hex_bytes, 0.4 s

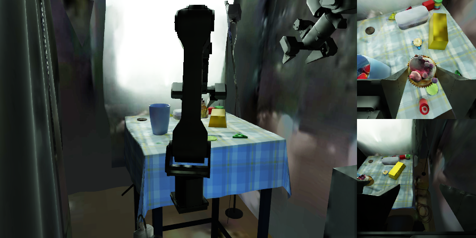R 404 39 1010, -21 67 72, 96 1 27, 86. L 72 199 1023, 3 83 56, 100 1 -6, 52. Camera 308, 0 24 97, 100 0 0

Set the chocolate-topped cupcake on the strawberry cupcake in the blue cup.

80080080080080080000094F4326108F58096A2DE1
